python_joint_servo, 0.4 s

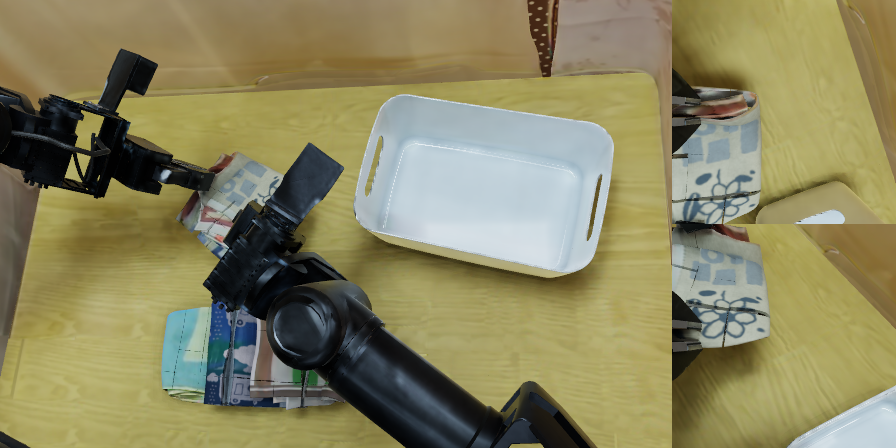R joints -26 -6 70 -94 -103 2 -71, 328 170 125, 31 34 -89, -21 -89 -41, 10. L joints -7 68 -26 -105 95 56 11, 356 299 127, 25 -39 -89, -19 -92 35, 9. Camera 218 -135 860, 18 29 -94, 38 -90 -20
right.servo_j([-0.447, -0.102, 1.225, -1.632, -1.794, 0.030, -1.244])
right.gripper.move(0.010)
left.servo_j([-0.120, 1.180, -0.447, -1.826, 1.660, 0.972, 0.200])
left.gripper.move(0.009)

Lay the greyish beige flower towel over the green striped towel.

right.servo_j([-0.472, -0.114, 1.239, -1.662, -1.812, 0.013, -1.256])
right.gripper.move(0.000)
left.servo_j([-0.097, 1.178, -0.390, -1.847, 1.675, 0.998, 0.226])
left.gripper.move(0.000)
